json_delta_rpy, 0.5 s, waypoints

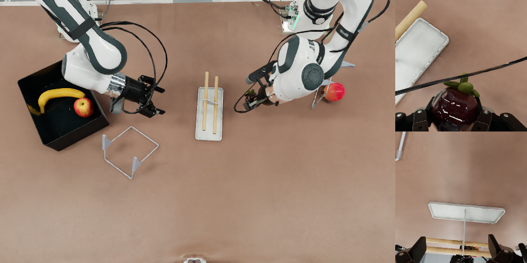R 423 -100 136, 1 74 -67, -100 -5 -8, 89. L 396 233 83, -26 -28 -92, -57 82 -9, 57. Camera 869 35 1044, -34 -1 -94, 0 100 -1

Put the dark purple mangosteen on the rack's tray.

{"right": {"position": {"x": 11.0, "y": -204.2, "z": 28.0}, "rotation": {"roll": -12.4, "pitch": -1.7, "yaw": 13.2}}, "left": {"position": {"x": 15.5, "y": -53.2, "z": -1.5}, "rotation": {"roll": -8.4, "pitch": 12.7, "yaw": 38.8}, "grip": 0.19}}
